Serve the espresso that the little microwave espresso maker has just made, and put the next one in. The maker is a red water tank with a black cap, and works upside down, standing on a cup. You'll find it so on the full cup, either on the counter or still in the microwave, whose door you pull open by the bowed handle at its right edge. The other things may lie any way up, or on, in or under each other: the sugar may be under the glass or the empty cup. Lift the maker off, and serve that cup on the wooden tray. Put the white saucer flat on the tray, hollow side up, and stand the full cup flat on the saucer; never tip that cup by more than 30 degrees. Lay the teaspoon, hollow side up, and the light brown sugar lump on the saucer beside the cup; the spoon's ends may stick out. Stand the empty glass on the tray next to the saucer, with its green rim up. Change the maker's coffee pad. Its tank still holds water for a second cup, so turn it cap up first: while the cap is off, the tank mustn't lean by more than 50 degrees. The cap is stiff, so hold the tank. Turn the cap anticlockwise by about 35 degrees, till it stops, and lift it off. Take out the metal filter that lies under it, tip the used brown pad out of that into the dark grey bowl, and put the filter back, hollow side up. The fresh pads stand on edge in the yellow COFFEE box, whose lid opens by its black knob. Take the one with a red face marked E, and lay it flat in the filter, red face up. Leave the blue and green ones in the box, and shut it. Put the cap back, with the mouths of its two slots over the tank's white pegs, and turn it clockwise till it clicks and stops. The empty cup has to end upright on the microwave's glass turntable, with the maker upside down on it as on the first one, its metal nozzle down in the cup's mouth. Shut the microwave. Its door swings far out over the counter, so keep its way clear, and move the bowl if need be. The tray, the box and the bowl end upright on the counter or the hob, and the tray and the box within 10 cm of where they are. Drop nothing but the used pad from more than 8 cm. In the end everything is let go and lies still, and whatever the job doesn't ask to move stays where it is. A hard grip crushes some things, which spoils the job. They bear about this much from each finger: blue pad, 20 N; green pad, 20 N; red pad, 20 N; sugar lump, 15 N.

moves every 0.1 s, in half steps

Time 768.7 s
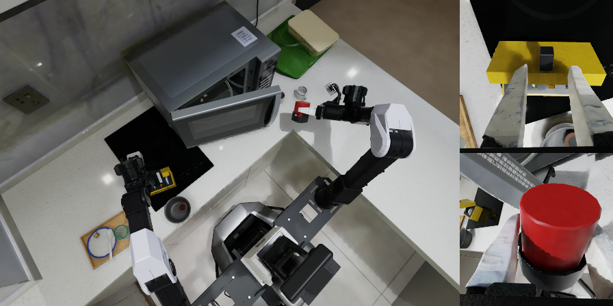C569 R565686374413534535549567556056 L419696308481584551594500534035

R530508548511502502490
R530510548511502502490
R535508555517500502490
R542508567521502500490
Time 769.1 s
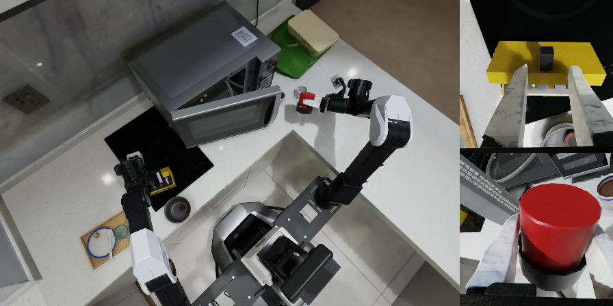C569 R572686384413529540550559564056 L419696308481584551594500534035

R531512546511502502490
R530512545511502502490
R533510553517500502490
R541508565523502501490
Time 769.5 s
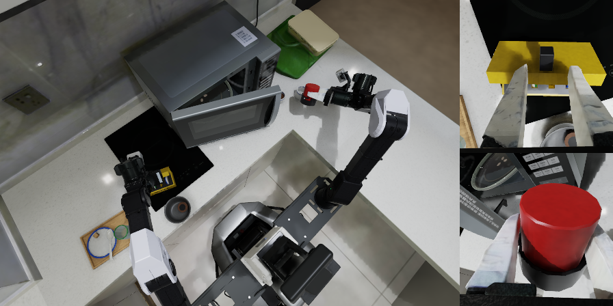C569 R578687394414524545550550571056 L419696308481584551594500534035

R530512545513502501490
R530514545513500501490
R535510555518498500490
R544512565521500500490
